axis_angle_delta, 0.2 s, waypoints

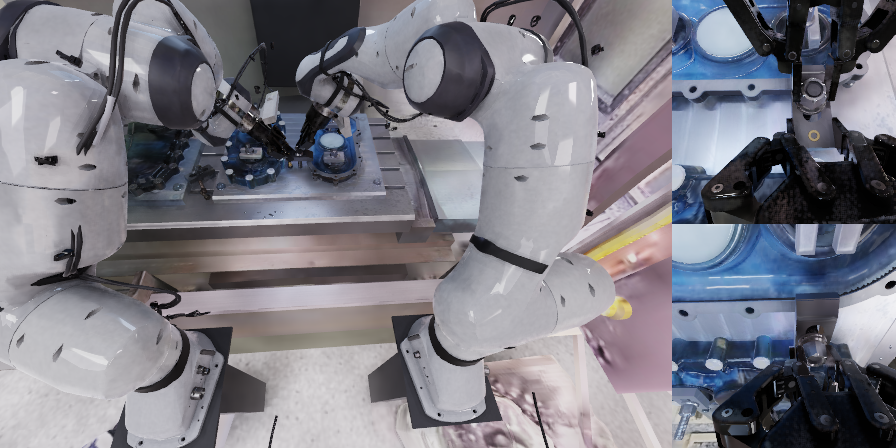R 646 33 88, -1 50 -87, -100 0 1, 26. L 644 68 59, 0 -64 -77, -100 0 0, 41. Camera -112 -10 683, 58 -8 -81, -8 -100 5

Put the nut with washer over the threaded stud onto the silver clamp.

right rotation: 0.46 -0.25 -0.85 0.1; gripper: 4.8
left gripper: 6.2
